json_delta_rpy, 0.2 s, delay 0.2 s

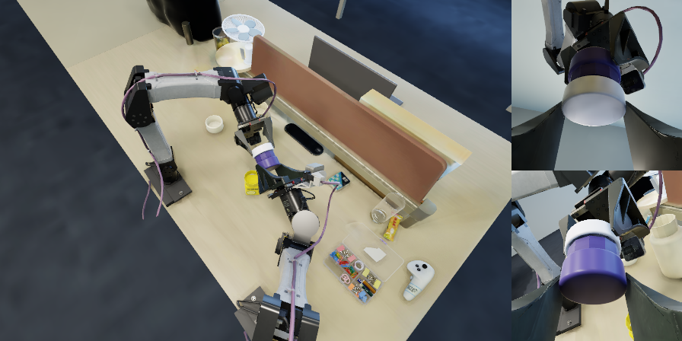R 220 -7 290, 25 92 29, 88 -10 -46, 59. L 233 41 307, -24 -92 -32, 96 -28 8, 60. Camera -23 -273 877, 30 41 -86, 79 -61 -1

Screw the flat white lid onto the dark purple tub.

{"right": {"grip": 0.21}, "left": {"position": {"x": 0.3, "y": -0.2, "z": -0.3}, "rotation": {"roll": -0.1, "pitch": -0.2, "yaw": 0.0}, "grip": 0.21}}
